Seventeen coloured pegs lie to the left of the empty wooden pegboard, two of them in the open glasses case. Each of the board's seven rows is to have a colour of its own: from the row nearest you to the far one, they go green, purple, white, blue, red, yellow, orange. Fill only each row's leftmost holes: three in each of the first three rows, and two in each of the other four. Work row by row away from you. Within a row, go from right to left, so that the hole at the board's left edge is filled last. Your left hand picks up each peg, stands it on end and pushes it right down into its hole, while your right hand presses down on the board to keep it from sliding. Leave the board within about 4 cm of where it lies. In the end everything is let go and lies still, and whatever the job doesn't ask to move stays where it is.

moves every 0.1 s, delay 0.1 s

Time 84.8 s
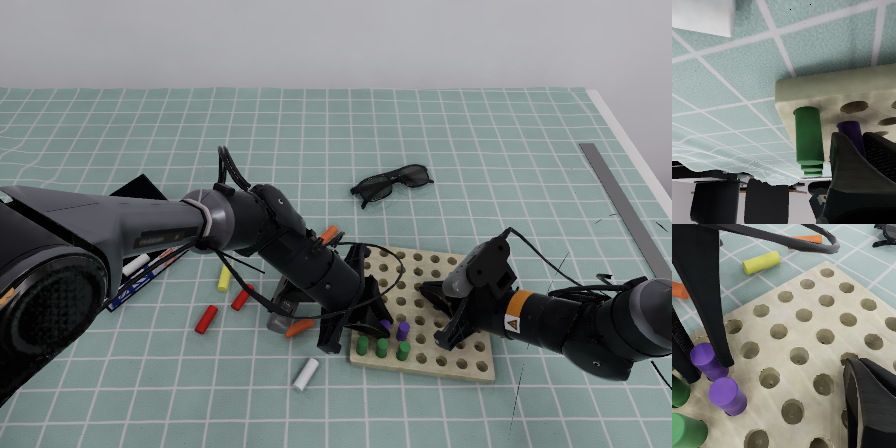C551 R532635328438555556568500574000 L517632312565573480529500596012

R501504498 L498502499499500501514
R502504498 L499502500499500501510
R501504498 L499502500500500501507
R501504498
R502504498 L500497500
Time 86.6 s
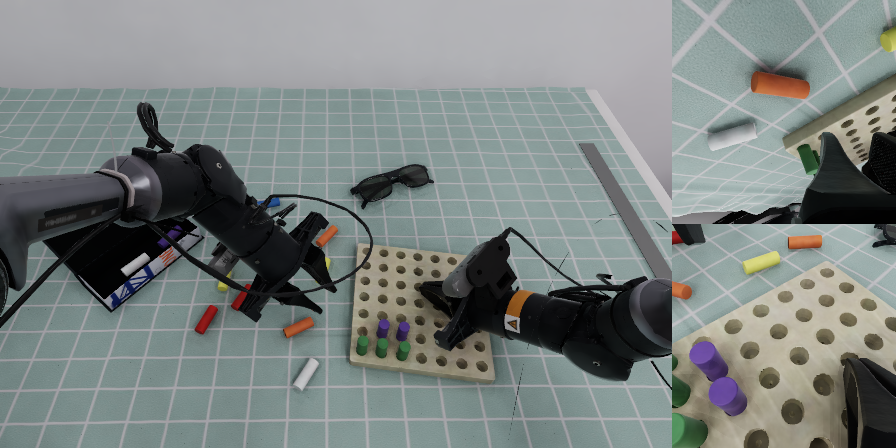C551 R532635328438555556568500574000 L494625320554584491559469574024

R501504498 L464495519520517506500
R501504498 L464495520520517506500
R501504498 L464494521520517507500
R501504498 L464495521519518507500
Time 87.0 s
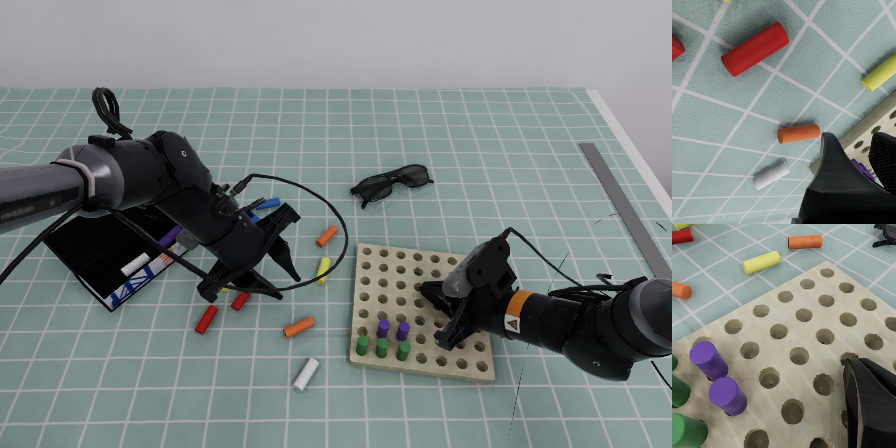C551 R532635328438555556568500574000 L482625325547588498574462555024

R501504498 L463495521518518508500
R501504498 L463494522518518508500
R501504498 L463493524518519509500
R501504498 L464492525518519509500
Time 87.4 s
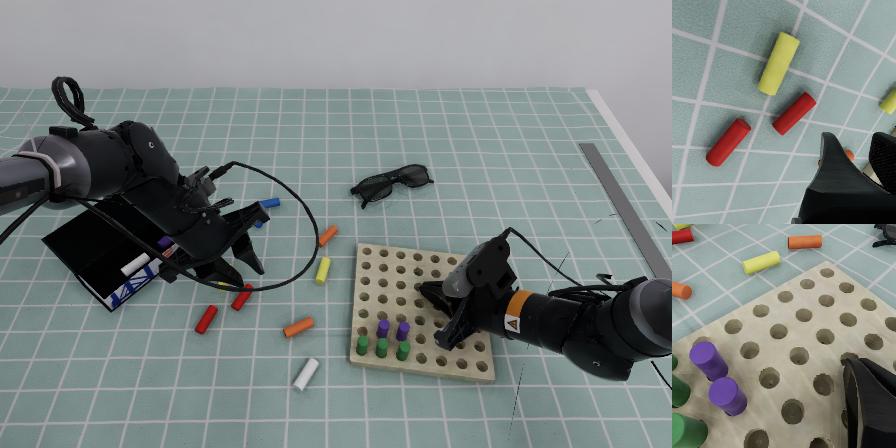C551 R532635328438555556568500574000 L469625329539592503586463534024

R501504498 L464493525517520510500
R501504498 L464493524516520511500
R501504498 L465494525516520511500
R501504498 L465495524515520511500
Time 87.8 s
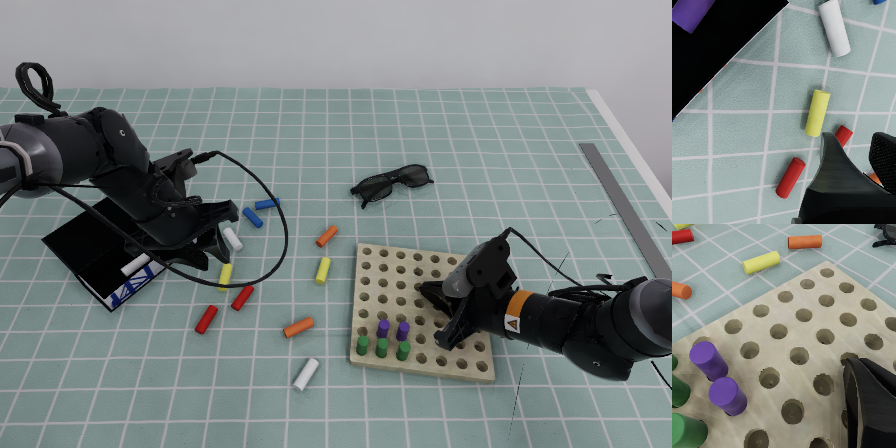C551 R532635328438555556568500574000 L457625335529595508595470509024

R501504498 L466496524513520512500
R501504498 L466497524512520512500
R501504498 L468499523510520512500
R501504498 L471500521509519511500
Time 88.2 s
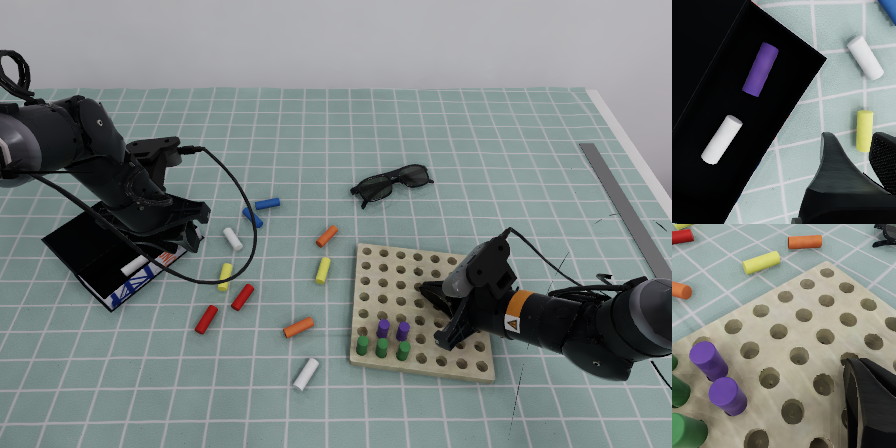C551 R532635328438555556568500574000 L446624340520597513597482485024

R501504498 L479500517507515508500
R501504498 L483500515506513507500
R501504498 L485499514506512507500
R501504498 L486499514506511506500
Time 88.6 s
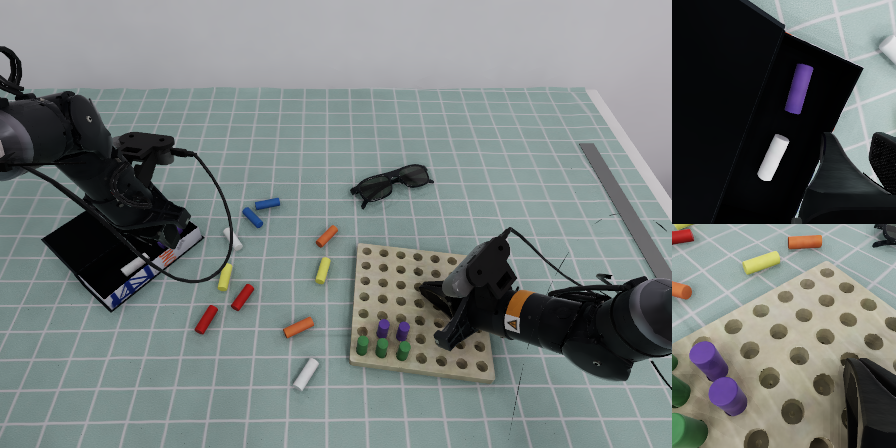C551 R532635328438555556568500574000 L440625342514598514595491469024

R501504498 L488499514505510505500
R501504498 L492498513505507504500
R501504498 L494499512504508504500
R501504498 L494500511504510505500
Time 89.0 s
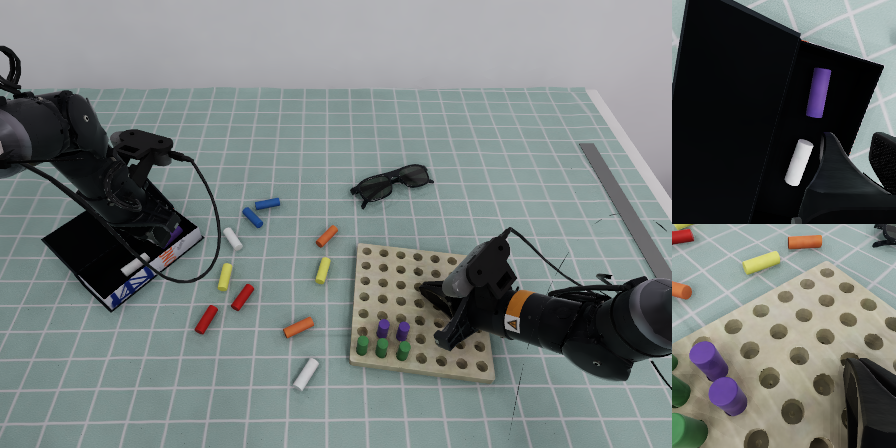C551 R532635328438555556568500574000 L437626344510598514592496461024

R501504498 L493501512504512506500
R501504498 L493501511504512505500
R501504498 L496500511503508503500
R501504498 L498498510503504502500
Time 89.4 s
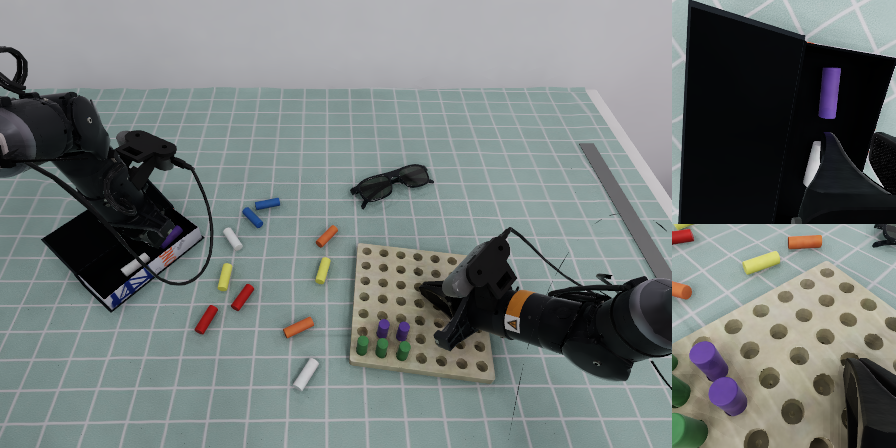C551 R532635328438555556568500574000 L435627345507599514587501450024

R501504498 L499497509503502501500
R501504498 L500497507503501500500
R501504498 L501497507
R501504498 L501497507
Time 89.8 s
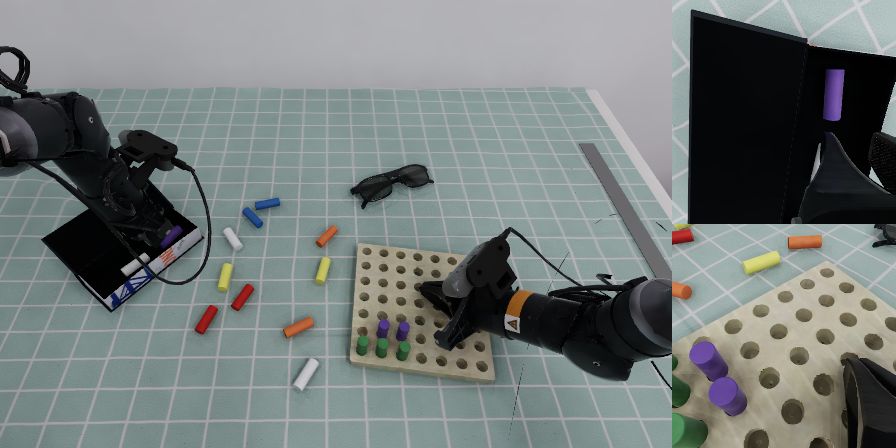C551 R532635328438555556568500574000 L435627345506599514586502449024

R501504498 L501497507
R501504498 L501498505
R501504498 L501499503
R501504498
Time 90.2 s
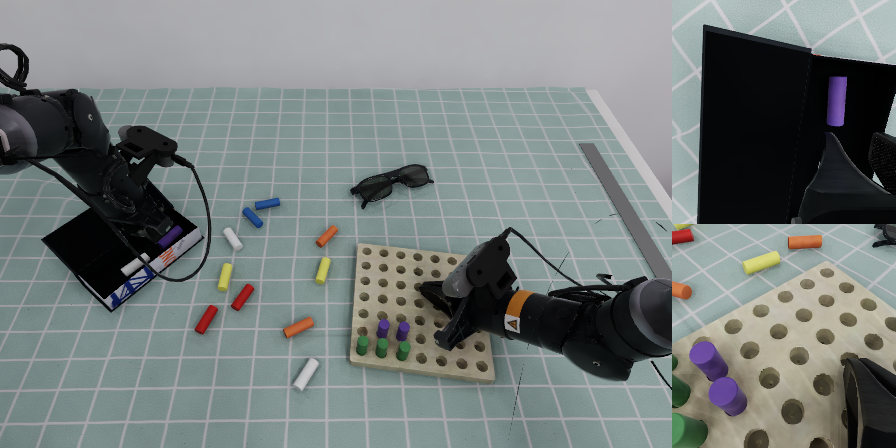C551 R532635328438555556568500574000 L434627347506598516586503449024

R501504498
R501504498
R501504498
R501504498 L505508507503501496496
R501504498 L508516515506501493500
R501504498 L508524515505501493500
R501504498 L505529509502500495500
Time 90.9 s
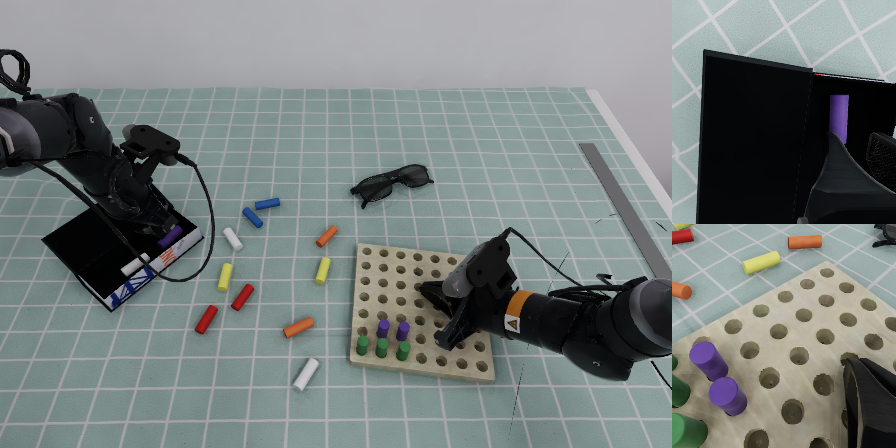C551 R532635328438555556568500574000 L436630351512597522585501448021

R501504498 L503527502
R501504498 L501524498
R501504498 L500515497
R501504498 L500508497
